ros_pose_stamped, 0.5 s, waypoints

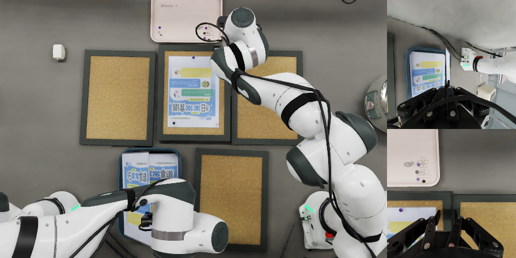R 615 -151 54, -1 0 -100, -2 -100 0, 42. L 20 142 260, -1 60 -80, -5 80 60, 2. Camera 209 -1 1267, 9 0 -100, 0 -100 0
right_pose: {position: {x: 0.6149, y: -0.1506, z: 0.0544}, orientation: {x: 1.000, y: -0.008, z: -0.004, w: 0.001}}
right_gripper: {position: 0.0424}
left_pose: {position: {x: 0.0203, y: 0.1420, z: 0.2604}, orientation: {x: -0.024, y: 0.949, z: 0.314, w: 0.000}}
left_gripper: {position: 0.0016}

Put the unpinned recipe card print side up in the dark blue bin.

right_pose: {position: {x: 0.6155, y: -0.1504, z: 0.0541}, orientation: {x: 1.000, y: -0.012, z: -0.001, w: 0.000}}
right_gripper: {position: 0.0422}
left_pose: {position: {x: 0.0231, y: 0.1359, z: 0.2609}, orientation: {x: -0.002, y: 0.953, z: 0.302, w: 0.004}}
left_gripper: {position: 0.0000}
